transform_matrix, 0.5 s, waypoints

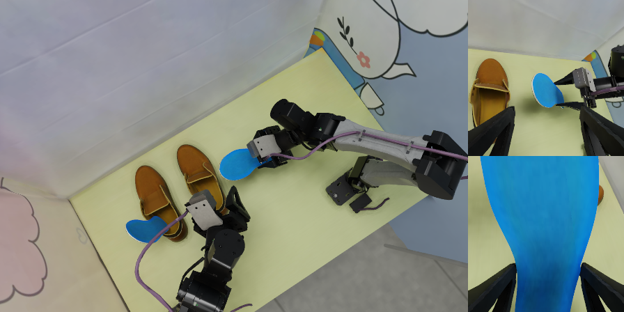R 237 -91 128, 17 71 -68, 98 -22 1, 60. L 197 57 290, 65 -53 -55, -26 -83 49, 61. Camera 160 53 1051, 13 -10 -99, -60 -80 0
right matrix: 0.140 0.976 0.169 0.237 0.667 -0.219 0.712 -0.091 0.732 0.013 -0.681 0.128; gripper: 0.060
left matrix: 0.715 -0.263 0.647 0.197 0.172 -0.831 -0.528 0.057 0.677 0.489 -0.549 0.290; gripper: 0.061

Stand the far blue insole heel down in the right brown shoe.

right matrix: 0.137 0.952 0.273 0.241 0.398 -0.305 0.865 -0.042 0.907 -0.010 -0.421 0.168; gripper: 0.056
left matrix: 0.715 -0.264 0.647 0.203 0.172 -0.831 -0.529 0.052 0.677 0.490 -0.549 0.285; gripper: 0.060
